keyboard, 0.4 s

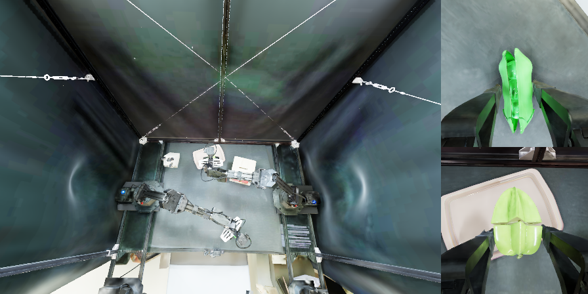R -29 1119 463, 2 70 71, 100 -5 1, 46. L 115 1222 9, 24 94 -23, -69 0 -73, 33. Camera 1241, 2 90 44, 100 -3 0

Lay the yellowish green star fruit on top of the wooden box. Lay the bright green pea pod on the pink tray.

R> d38 r28 s8 i3 e3 x7 L> r6 x7
